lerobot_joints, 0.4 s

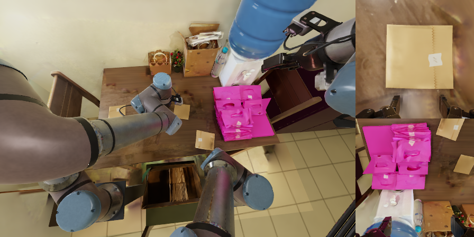R joints 46 -127 110 -95 -71 -40, 372 -367 443, 49 -2 -87, 0 100 -2, 88. L joints 41 -68 117 -139 -89 70, 445 11 13, 0 0 -100, 88 -47 0, 63. Camera 71 -7 769, 40 -7 -91, -9 -100 3
{"right_j1.pos": 45.5, "right_j2.pos": -127.5, "right_j3.pos": 110.0, "right_j4.pos": -94.9, "right_j5.pos": -70.9, "right_j6.pos": -40.2, "right_grip.pos": 100, "left_j1.pos": 41.4, "left_j2.pos": -67.9, "left_j3.pos": 116.6, "left_j4.pos": -138.9, "left_j5.pos": -89.5, "left_j6.pos": 70.2, "left_grip.pos": 71}

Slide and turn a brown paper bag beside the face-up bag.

{"right_j1.pos": 45.5, "right_j2.pos": -127.5, "right_j3.pos": 110.0, "right_j4.pos": -94.9, "right_j5.pos": -70.9, "right_j6.pos": -40.2, "right_grip.pos": 100, "left_j1.pos": 42.6, "left_j2.pos": -67.6, "left_j3.pos": 116.9, "left_j4.pos": -139.3, "left_j5.pos": -89.5, "left_j6.pos": 71.9, "left_grip.pos": 71}
